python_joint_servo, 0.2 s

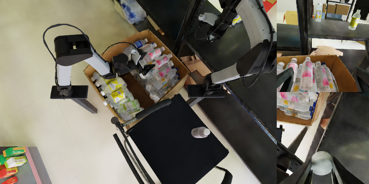R joints 6 77 79 -88 1 -50, 220 -378 201, 7 0 -100, 82 -56 6, 31. L joints -75 116 40 67 -10 -9, 157 -63 93, 43 -89 -16, -88 -45 13, 95. Camera -291 2 829, 33 -1 -94, -1 -100 0
right.servo_j([0.103, 1.340, 1.375, -1.529, 0.009, -0.866])
right.gripper.move(0.031)
left.servo_j([-1.304, 2.021, 0.693, 1.169, -0.177, -0.163])
left.gripper.move(0.095)

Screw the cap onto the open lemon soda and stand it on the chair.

right.servo_j([-0.039, 1.271, 1.331, -1.539, 0.010, -1.080])
right.gripper.move(0.027)
left.servo_j([-1.312, 1.995, 0.657, 1.188, -0.181, -0.065])
left.gripper.move(0.096)
